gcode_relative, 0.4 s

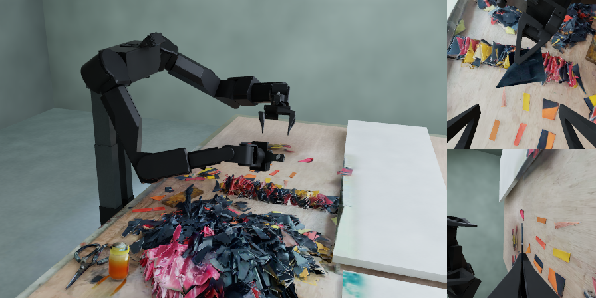R 546 1 132, 34 88 -32, 4 -36 -93, 1. L 529 101 198, 9 -66 -74, -99 -17 2, 91. Camera 980 -1734 812, -32 88 -34, 94 34 0

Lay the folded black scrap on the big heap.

T1 G91 G1 X-1.4 Y-45.8 Z7.0 A-0.6 B0.3 C-5.3 S0.0
T2 G91 G1 X-0.8 Y4.1 Z7.1 A-0.2 B0.0 C0.2 S91.7
